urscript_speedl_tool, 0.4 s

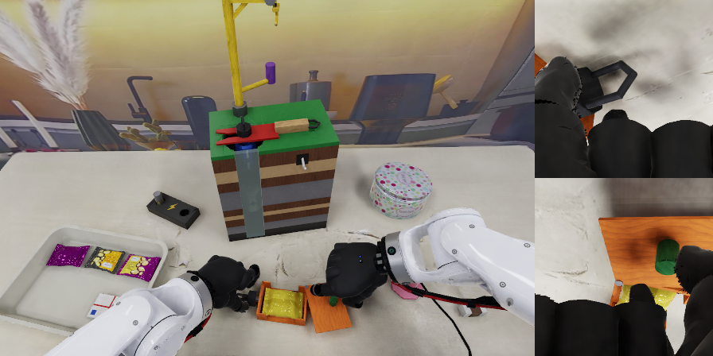R 105 607 265, -11 98 -18, 85 1 -52, 26, tips -31 -126 206, -18 -151 203, -30 -119 117, -5 -123 123, 0 -119 94. L -70 645 285, 46 89 -7, 14 0 99, 29, tips -7 120 220, -1 153 208, -11 112 130, -3 124 111, 16 121 105. Camera 673, -3 72 69, 100 4 0

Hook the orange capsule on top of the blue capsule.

speedl(in_tool([0.000, -0.001, 0.003, 0.00, 0.00, 0.00]), a=5) # right
rq_move(178) # right
set_thumb([0.000, 0.000, 0.000]) # right
set_index([0.000, 0.000, 0.000]) # right
set_middle([0.000, 0.000, 0.000]) # right
set_ring([0.000, 0.000, 0.000]) # right
set_little([0.000, 0.000, 0.000]) # right
speedl(in_tool([0.000, -0.001, 0.030, 0.00, 0.00, 0.00]), a=5) # left
rq_move(166) # left
set_thumb([0.000, 0.000, 0.000]) # left
set_index([0.000, 0.000, 0.000]) # left
set_middle([0.000, 0.000, 0.000]) # left
set_ring([0.000, 0.000, 0.000]) # left
set_little([0.000, 0.000, 0.000]) # left
